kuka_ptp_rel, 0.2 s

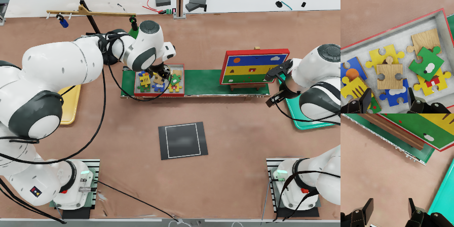R joints 43 -40 -22 -164 -18 125 7, 294 -404 211, 1 0 -100, 49 -87 0, 61. L joints -41 22 -1 -111 0 132 -19, 464 116 138, 0 0 -100, -38 -92 0, 62. Camera -39 29 1042, 32 3 -95, -1 -100 -3

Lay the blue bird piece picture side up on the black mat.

R: GRIP(61.3)
L: PTP_REL {A1 0.02, A2 0.83, A3 0.02, A4 -0.19, A5 -0.01, A6 1.02, A7 0.06}
L: GRIP(61.3)
